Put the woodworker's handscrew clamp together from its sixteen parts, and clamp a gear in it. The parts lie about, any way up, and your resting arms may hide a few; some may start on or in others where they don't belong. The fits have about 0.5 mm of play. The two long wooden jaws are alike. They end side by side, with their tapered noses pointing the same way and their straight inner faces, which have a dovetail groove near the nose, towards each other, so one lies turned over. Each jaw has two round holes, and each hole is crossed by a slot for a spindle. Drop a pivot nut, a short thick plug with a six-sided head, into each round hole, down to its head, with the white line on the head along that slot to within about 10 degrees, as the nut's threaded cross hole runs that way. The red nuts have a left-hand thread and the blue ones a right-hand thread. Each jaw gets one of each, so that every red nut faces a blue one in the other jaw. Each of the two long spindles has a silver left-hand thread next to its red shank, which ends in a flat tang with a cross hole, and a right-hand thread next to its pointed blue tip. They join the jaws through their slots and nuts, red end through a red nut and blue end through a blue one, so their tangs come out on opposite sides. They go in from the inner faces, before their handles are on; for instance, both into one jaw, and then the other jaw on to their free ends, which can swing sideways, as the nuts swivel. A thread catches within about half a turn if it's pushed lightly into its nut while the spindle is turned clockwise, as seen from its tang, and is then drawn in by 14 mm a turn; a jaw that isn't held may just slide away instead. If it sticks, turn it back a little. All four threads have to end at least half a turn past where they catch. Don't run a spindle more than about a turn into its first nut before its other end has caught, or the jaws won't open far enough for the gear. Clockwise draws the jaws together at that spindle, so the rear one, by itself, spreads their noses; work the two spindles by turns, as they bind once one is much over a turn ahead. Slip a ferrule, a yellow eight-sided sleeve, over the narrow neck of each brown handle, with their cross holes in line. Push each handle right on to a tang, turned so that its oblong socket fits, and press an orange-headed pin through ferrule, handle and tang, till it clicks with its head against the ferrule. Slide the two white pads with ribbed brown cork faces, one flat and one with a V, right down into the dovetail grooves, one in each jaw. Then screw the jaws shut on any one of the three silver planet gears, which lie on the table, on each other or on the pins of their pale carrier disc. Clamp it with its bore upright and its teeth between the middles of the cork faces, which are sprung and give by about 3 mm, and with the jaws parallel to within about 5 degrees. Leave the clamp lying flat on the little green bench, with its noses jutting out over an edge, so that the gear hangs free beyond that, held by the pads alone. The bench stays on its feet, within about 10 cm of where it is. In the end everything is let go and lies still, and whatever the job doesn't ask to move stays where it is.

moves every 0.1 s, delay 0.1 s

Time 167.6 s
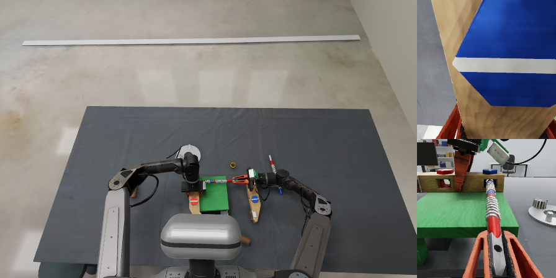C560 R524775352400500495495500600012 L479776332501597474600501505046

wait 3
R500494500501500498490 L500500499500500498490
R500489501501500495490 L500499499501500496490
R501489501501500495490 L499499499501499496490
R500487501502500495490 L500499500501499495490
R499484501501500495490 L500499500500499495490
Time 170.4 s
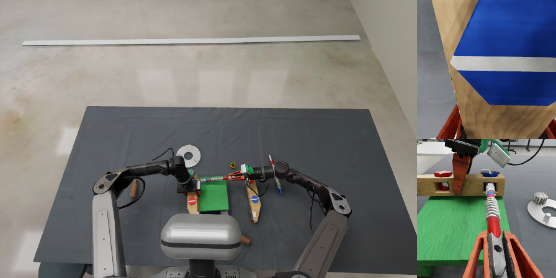C560 R518762351403524496495499600012 L478775332522595476597478505046

R494496498
R494496499
R494496498
R494496498
R495496498
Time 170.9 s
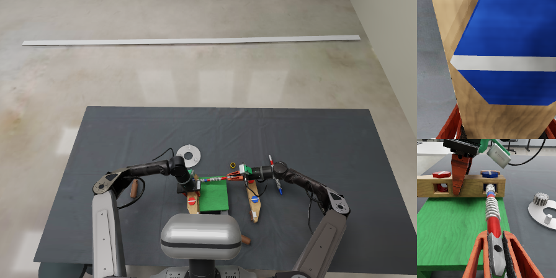C560 R517763351403524496495499600012 L478775332522595476597478505046

R496496499
R496496499479505500490
R496496499458510498490
R496496499452511498490
R496496500453511498490
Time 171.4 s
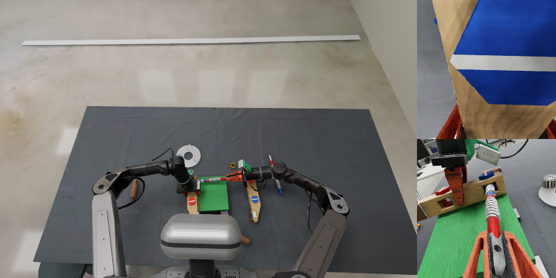C560 R516763350403524496506539592012 L478775332522595476597478505046

R496496500453511498490
R497496501453511498490
R496496501452511498490
R497497501452511498490
R497497500453511498490
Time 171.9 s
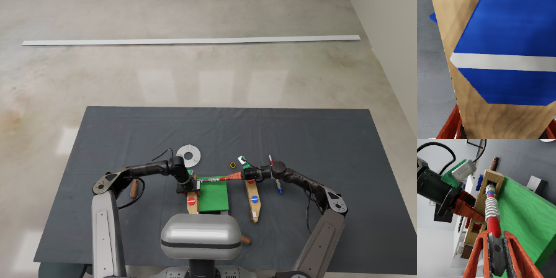C560 R515762350403524495522595523012 L478775332522595476597478506046

R497498500453512497490
R497498500452512497490
R498499502453512497490
R499499502453512497490
R499499501453512497490
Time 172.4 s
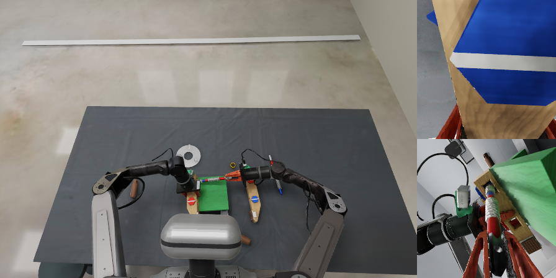C560 R514762351403523495521573435012 L478775332522595476597478506046

R499500501453512497490
R499500501453512497490
R499500500452512496490
R499499500453511497490
R499499499454511497490
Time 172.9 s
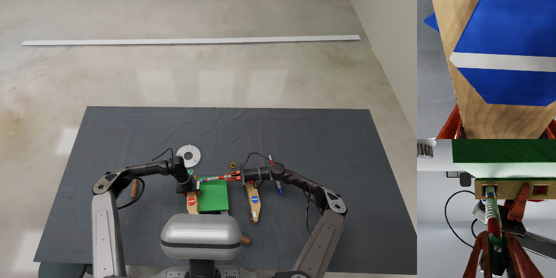C560 R514762351403523495503492400012 L477775332522595476597478506046

R499498499452511497490
R499497499474506499490
R500497499495501500490
R500497499
R500497499
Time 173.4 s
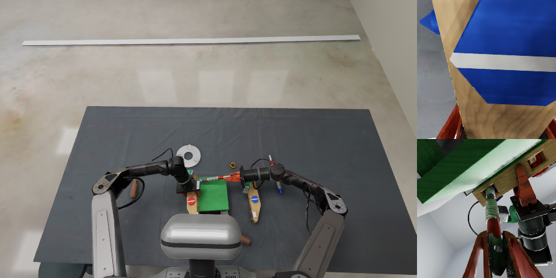C560 R514763351403523495491445417012 L477775332522595476597478506046

R500497499
R500497499
R500498499
hold
R504500501500500502490
R509501502500500503490
R508506501498500505490
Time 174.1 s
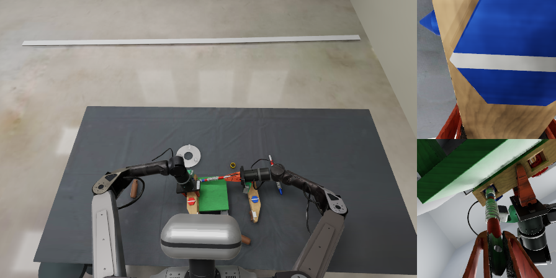C560 R514763351403522495491445417012 L478775331522595476597478505046

R504509501499500507490
R500507500498500505523 L497501501
R499503500498500502523 L496501501
R500501501500500500517 L497501501
R501502501 L498501501
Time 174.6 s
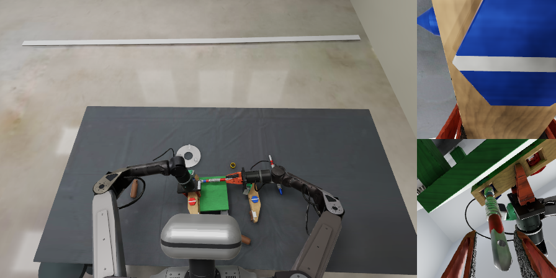C560 R515765351401515495496443418033 L479775331523594476597478505046

R501502502
R501502502
hold
R505500501
R508498501
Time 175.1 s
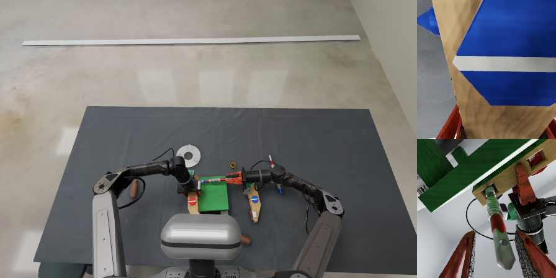C560 R515765351401515495496443418034 L479775331523594476597478505046

R511498502
R513498503
R513498505
R512498505
R511498504
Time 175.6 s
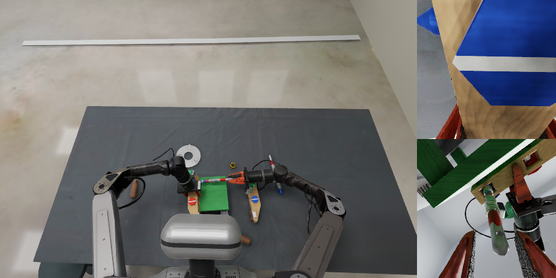C560 R518764351401515494497443418034 L479775331523594476597478505046

R510499503
R509499503
R509499503
R509499503
R508499503
